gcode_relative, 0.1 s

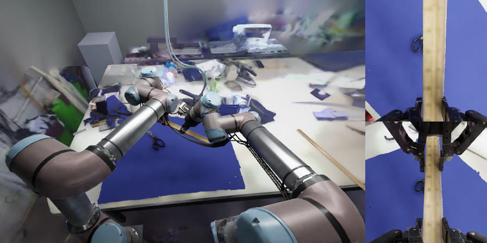R 465 -19 281, 27 38 -88, 81 -58 0, 31. L 532 75 283, -10 -14 -98, 81 -58 0, 31. Camera -103 14 969, 67 -4 -74, -8 -100 -2

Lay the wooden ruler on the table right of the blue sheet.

T1 G91 G1 X0.0 Y0.0 Z0.0 A0.0 B0.0 C0.0 S0.0
T2 G91 G1 X0.4 Y0.2 Z0.0 A0.0 B0.0 C0.0 S70.9
